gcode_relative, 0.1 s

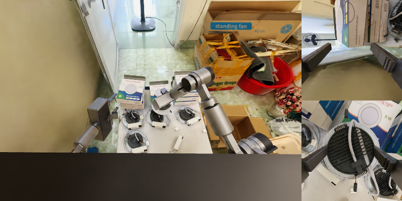R 541 -54 94, 33 20 -92, 52 -85 0, 75. L 506 175 158, 88 -22 -42, -42 4 -91, 71. Base. Head 0 57. Camera 145 -2 740, 54 1 -84, 1 -100 -1

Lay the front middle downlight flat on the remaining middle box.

T1 G91 G1 X25.5 Y0.4 Z-1.5 A-0.1 B-0.1 C-4.3 S34.3
T2 G91 G1 X0.0 Y0.0 Z0.0 A0.0 B0.0 C0.0 S69.6
